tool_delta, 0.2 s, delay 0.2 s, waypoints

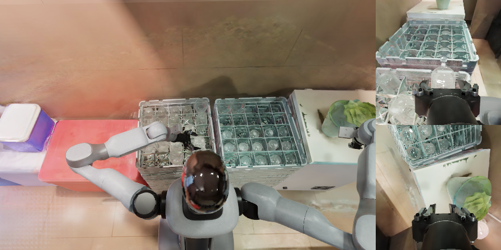R 750 898 399, 40 86 30, 21 -41 89, 37. L 59 1125 487, 74 67 10, 13 0 -99, 80. Camera 1942, 0 88 47, 100 1 0

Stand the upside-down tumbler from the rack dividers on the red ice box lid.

R499500500500500500501 L500499501500500500458
